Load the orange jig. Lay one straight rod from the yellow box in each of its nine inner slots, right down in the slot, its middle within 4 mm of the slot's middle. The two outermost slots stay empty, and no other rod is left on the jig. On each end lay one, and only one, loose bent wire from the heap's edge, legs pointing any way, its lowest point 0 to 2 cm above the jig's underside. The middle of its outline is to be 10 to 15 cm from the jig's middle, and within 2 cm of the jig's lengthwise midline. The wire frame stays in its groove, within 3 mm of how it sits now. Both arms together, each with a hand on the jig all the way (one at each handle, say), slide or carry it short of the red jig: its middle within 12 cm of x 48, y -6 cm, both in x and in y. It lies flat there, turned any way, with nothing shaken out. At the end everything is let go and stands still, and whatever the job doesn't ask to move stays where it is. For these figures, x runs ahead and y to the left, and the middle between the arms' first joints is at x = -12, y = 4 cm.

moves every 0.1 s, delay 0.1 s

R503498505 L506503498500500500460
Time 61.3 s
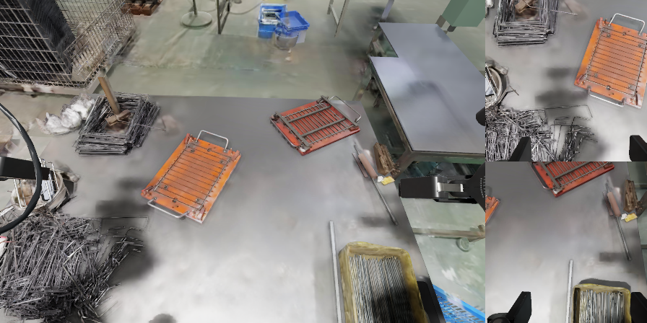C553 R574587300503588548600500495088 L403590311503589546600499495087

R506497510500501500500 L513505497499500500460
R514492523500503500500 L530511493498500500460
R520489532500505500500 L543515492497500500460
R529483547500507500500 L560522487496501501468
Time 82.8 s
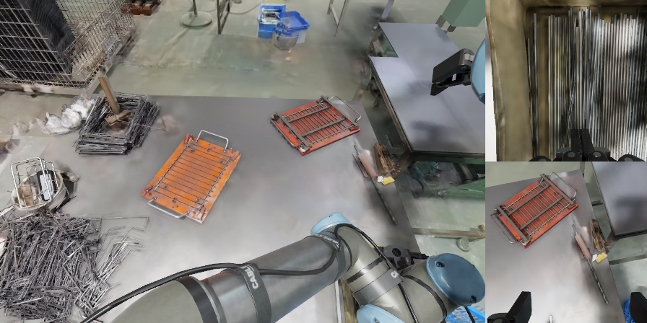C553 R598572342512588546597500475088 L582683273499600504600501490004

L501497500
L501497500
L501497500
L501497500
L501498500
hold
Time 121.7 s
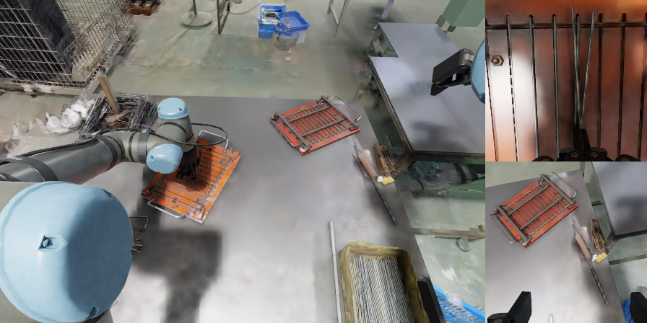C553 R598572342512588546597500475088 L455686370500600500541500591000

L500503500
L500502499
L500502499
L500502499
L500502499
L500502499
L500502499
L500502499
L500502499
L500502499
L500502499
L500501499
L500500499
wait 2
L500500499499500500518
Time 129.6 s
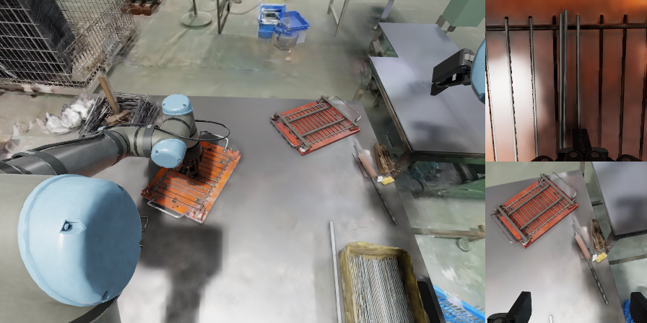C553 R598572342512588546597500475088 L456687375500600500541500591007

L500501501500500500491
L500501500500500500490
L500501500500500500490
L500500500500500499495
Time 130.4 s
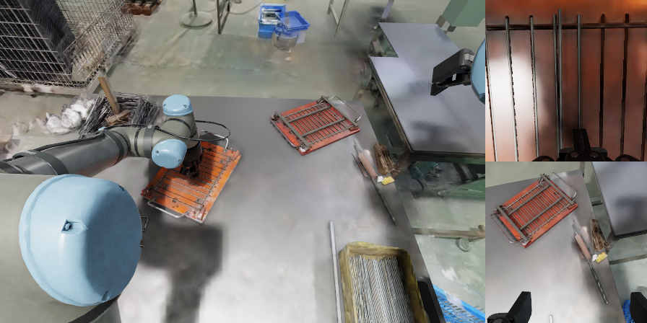C553 R598572342512588546597500475088 L456687375500600500541500591000

L500493501
L500491502
L500490503
L500492507
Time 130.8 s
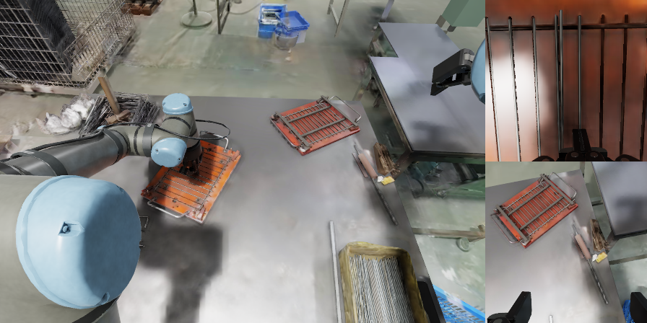C553 R598572342512588546597500475088 L456686375500600500541501591000

L501494511
L501496510
L500499504
hold
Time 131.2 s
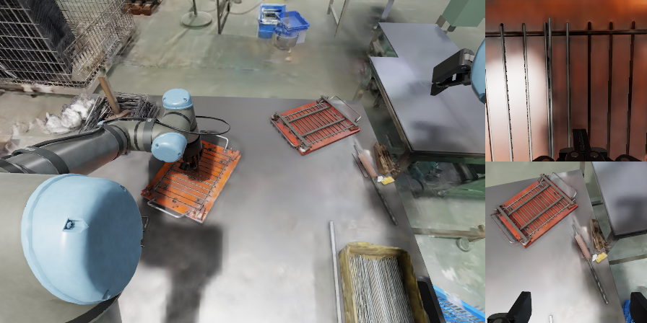C553 R598572342512588546597500475088 L457684377500600500541500591000

hold
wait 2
L497499494500500500514
L495499487500500500510
L493502483500500500509
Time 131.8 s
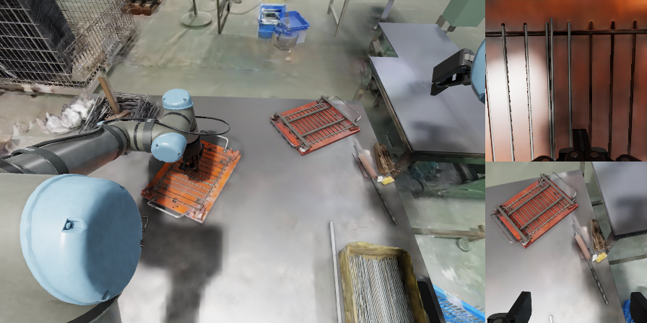C553 R598572342512588546597500475088 L456685375500600500541500591012

L493504484
L495506490
L498505495
L500504500
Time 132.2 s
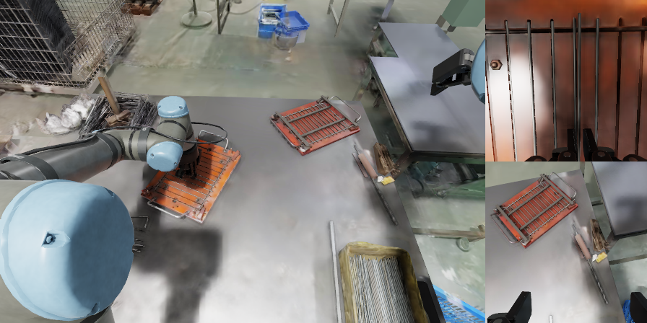C553 R598572342512588546597500475088 L454686371500600500541500591010

L500503500
L500503500
L500502500
L500502500
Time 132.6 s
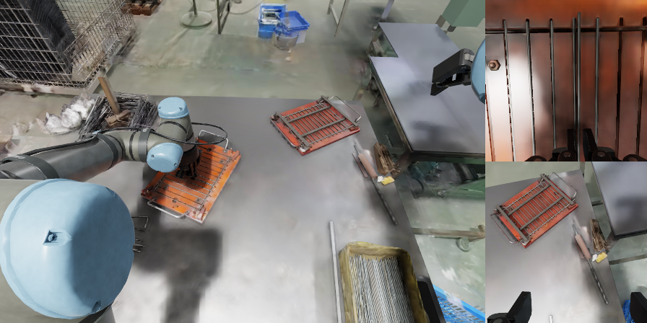C553 R598572342512588546597500475088 L454687371500600500541500591010

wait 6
L500501500
hold
hold
hold
hold
L500500500500500500490
L500500500500500500490
L500500500500500500490
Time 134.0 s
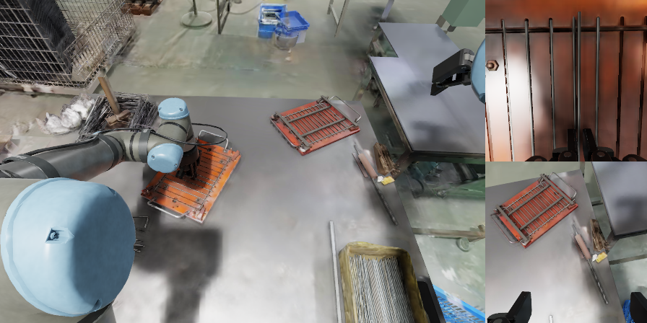C553 R598572342512588546597500475088 L454687371500600500541500591005

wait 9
L500499500
L500497500
L500494500
L500491501
L500492506
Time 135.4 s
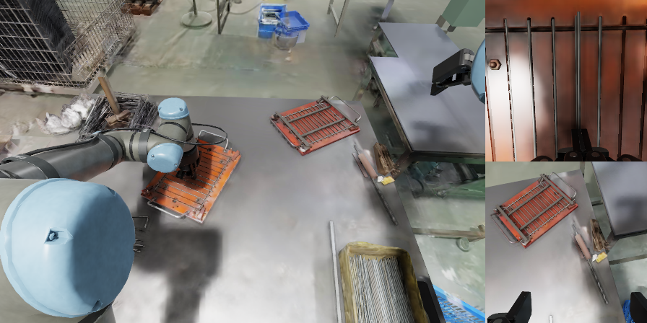C553 R598572342512588546597500475088 L454687371500600499541501591002

L500494509
L500497508
L499498504
L499499502
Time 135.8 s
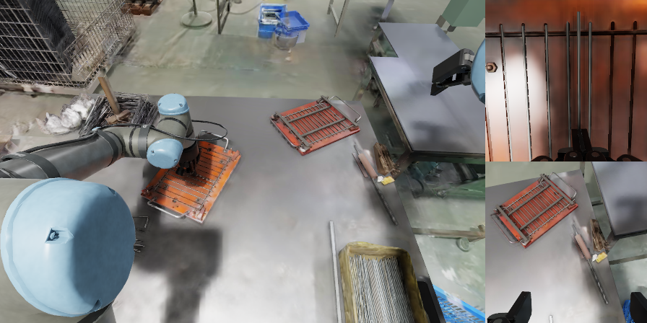C553 R598572342512588546597500475088 L454685373500600500541500591002

L499499502
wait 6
L506499506
L511499511
L516500516
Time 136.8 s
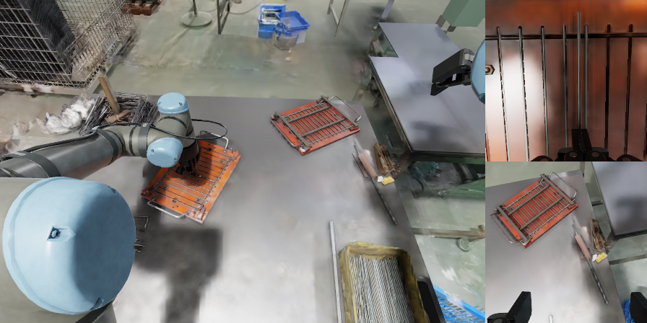C553 R598572342512588546597500475088 L455685375500600500541500591002

L516502516
L511505511
L505507503
L501506499
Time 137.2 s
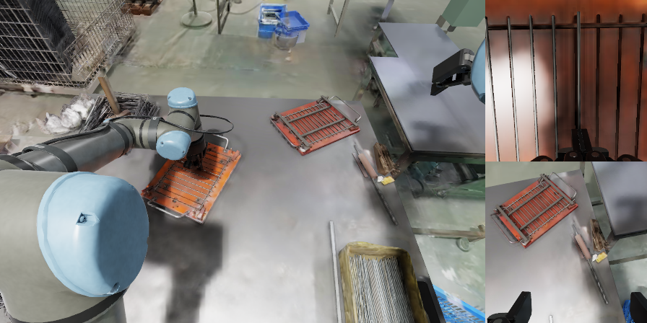C553 R598572342512588546597500475088 L459686380500600500541500591002

L501504498
L501503499
L501502499
L501502499
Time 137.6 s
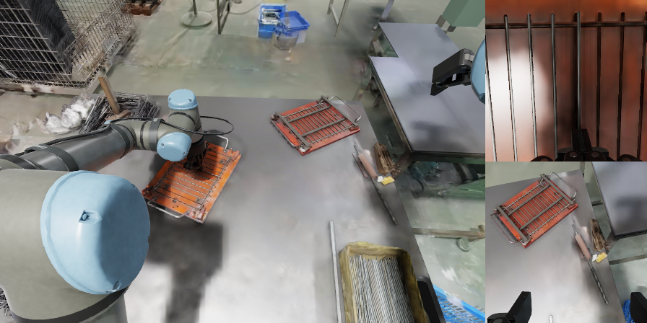C553 R598572342512588546597500475088 L459687380500600500541500591002

L501501499
L501501498
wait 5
L500499501
hold
hold
hold
hold
L500500500500500499514
